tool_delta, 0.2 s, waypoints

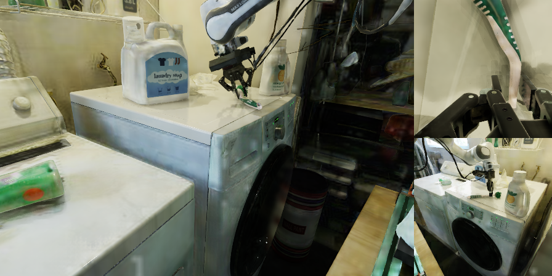R 147 189 933, 43 90 10, -89 40 22, 27. Camera 210, 2 38 93, 100 -5 0

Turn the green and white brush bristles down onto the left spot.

R503500501500501499501
